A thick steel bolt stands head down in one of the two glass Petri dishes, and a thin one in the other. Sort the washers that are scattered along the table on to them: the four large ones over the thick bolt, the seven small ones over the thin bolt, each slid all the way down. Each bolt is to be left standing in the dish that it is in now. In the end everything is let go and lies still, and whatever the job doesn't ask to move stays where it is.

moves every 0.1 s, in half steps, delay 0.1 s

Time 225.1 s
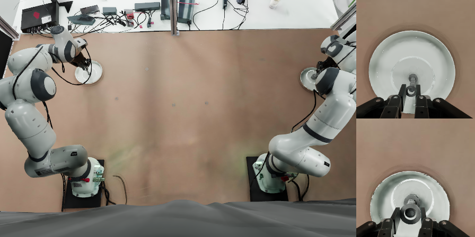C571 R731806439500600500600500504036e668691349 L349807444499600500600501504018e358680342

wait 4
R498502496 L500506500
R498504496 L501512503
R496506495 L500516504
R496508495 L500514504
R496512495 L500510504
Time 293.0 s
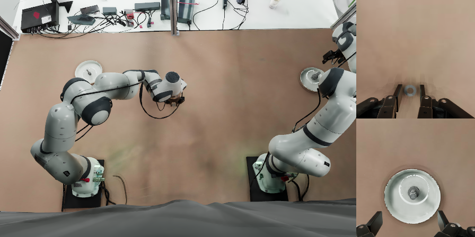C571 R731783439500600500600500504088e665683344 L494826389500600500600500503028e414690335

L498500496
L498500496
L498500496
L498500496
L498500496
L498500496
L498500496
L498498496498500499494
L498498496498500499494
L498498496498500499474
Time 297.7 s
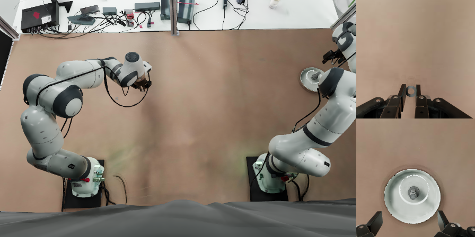C571 R731783439500600500600500504088e665683344 L440813411498600500600502505018e389674333

L415460522
L414460523
L414460523
L415462522
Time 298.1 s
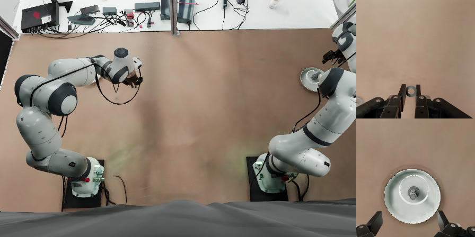C571 R731783439500600500600500504088e665683344 L428812415498600500600502505018e385673333

L414462523
L415462522
L415462522
L415462522
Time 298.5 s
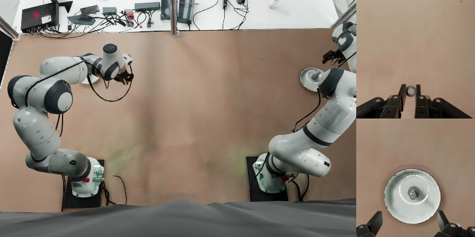C571 R731783439500600500600500504088e665683344 L414811421498600500600502505018e380672333

L415460522
L418460524498504496490
L417460526498504496490
L418460528498504496490
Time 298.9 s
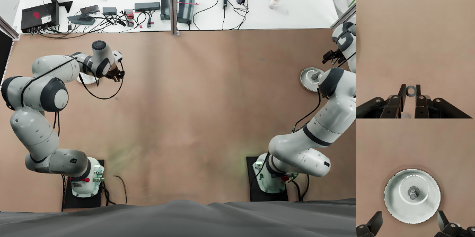C571 R731783439500600500600500504088e665683344 L398810426498600501600502505018e375672334

L420460529498504496490
L419460531496504495490
L420462532496504495490
L422464533496504495490
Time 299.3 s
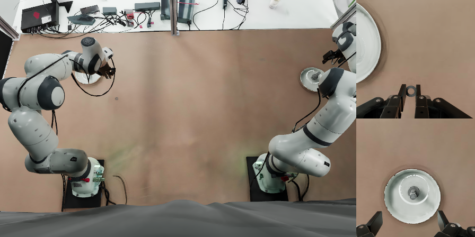C571 R731783439500600500600500504088e665683344 L384807430497600502600503505018e371672334

L423468536497502493490
L423472539497502493490
L425476540495504492490
L424480542495504492490
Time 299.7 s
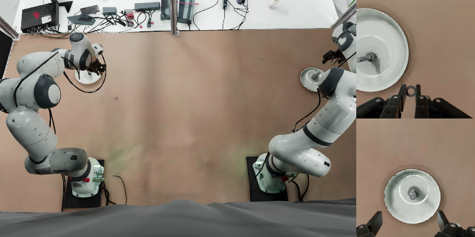C571 R731783439500600500600500504088e665683344 L371804435497600502600503505018e367673334

L423484546495504492490
L427488544495504492490
L451490535495504492490
L462494533495504492490
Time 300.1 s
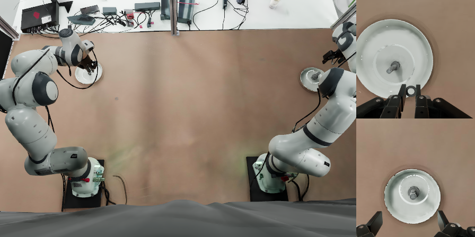C571 R731783439500600500600500504088e665683344 L359804439497600501600503505018e364674336

L472494529498504492490
L475494529498504492490
L475494524498504492490
L479492522498504492490
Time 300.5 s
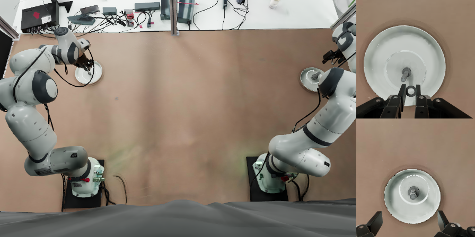C571 R731783439500600500600500504088e665683344 L353805442496600501600503505018e362677339

L486492517495504492490
L495494516495504492490
L500498514498504492490
L500502514498504492490
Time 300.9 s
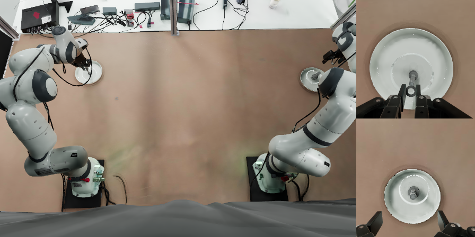C571 R731783439500600500600500504088e665683344 L350806443496600501600504505018e361678340

L499504513498504492490
L498504515498502492490
L499500516500502493490
L504494517500504493490
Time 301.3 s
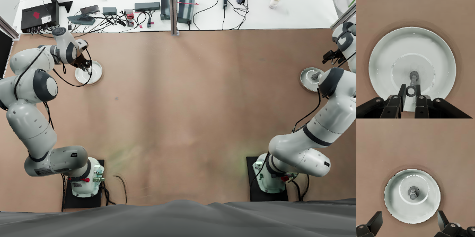C571 R731783439500600500600500504088e665683344 L349808443497600500600503505018e360679341

L505492515500504493490
L506492513500504493490
L506492513500504493490
L506492513500504493490
L504492512500502493490
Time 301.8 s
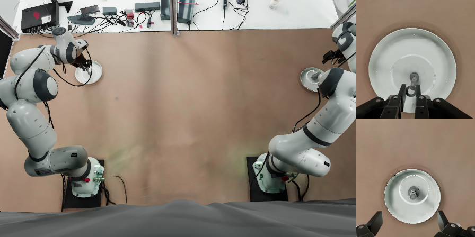C571 R731783439500600500600500504088e665683344 L349808444497600500600503504018e360680342

L503492507
L503494502
L506496499
L507498497
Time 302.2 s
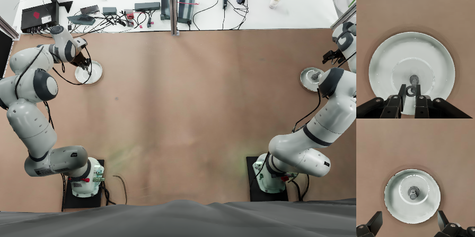C571 R731783439500600500600500504088e665683344 L349807445499600500600500504018e359680342

L506500499
hold
hold
hold
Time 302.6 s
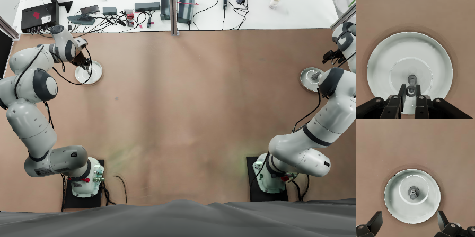C571 R731783439500600500600500504088e665683344 L349807445500600500600500503018e359680342

hold
L498506499
L499512502
L499516502
L500514504
L498510506
L497504508
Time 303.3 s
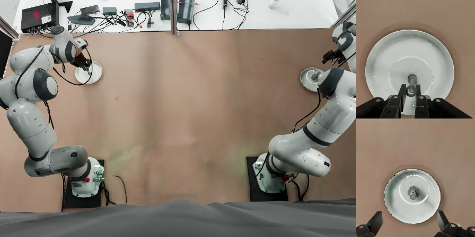C571 R731783439500600500600500504088e665683344 L349809444500600499600500503018e359681343

L497500508
L498500506
L498500506
L500502504
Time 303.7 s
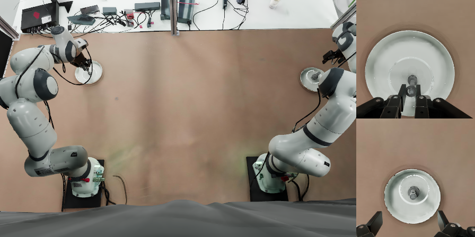C571 R731783439500600500600500504088e665683344 L349809445500600499600500504018e359681343

hold
hold
hold
hold
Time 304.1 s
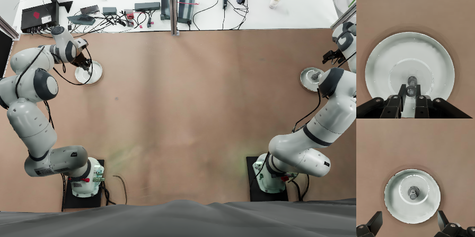C571 R731783439500600500600500504088e665683344 L349809445500600500600500504018e359681343

hold
L499504497
L500508496
L500514496
L499518494
L499522494
L499524494
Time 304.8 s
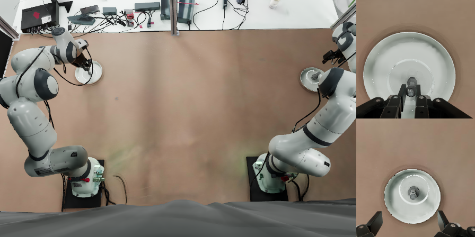C571 R731783439500600500600500504088e665683344 L349811445501600500600499504018e359682344

L499524494
L499524494
L499522494
L498520496
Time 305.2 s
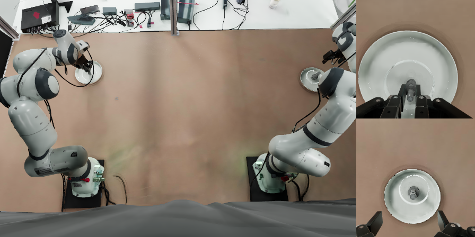C571 R731783439500600500600500504088e665683344 L350815445501600500600499504018e358684345

L496514495
L496510495
L495506497501500503514
L495502497501500503513
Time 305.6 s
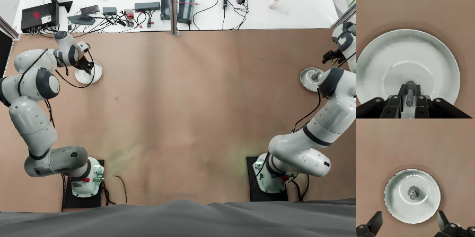C571 R731783439500600500600500504088e665683344 L350817445501600500600499504018e358685346

L496500495501500503513
L496498495499500502505
L494482494
L494464494
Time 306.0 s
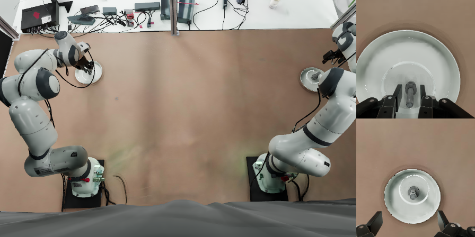C571 R731783439500600500600500504088e665683344 L350817446501600501600499504031e358685346

L494430494498500503517
L495398492498500503517
L517380470498500503516
L539378449
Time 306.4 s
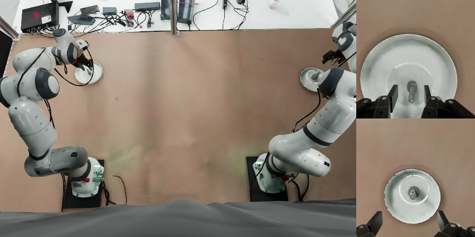C571 R731783439500600500600500504088e665683344 L349811447501600501600499504046e359683344

L563416427
L578458407
L582490401
L578510403497498501483
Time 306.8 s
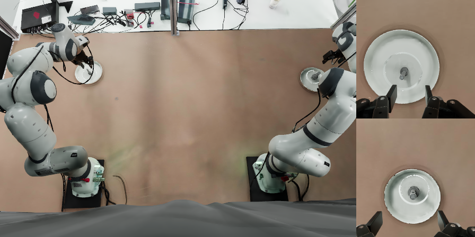C571 R731783439500600500600500504088e665683344 L357800441500600501600500502048e362675337

L575514408498498499483
L570514412500496500484
L570510412
L570508412
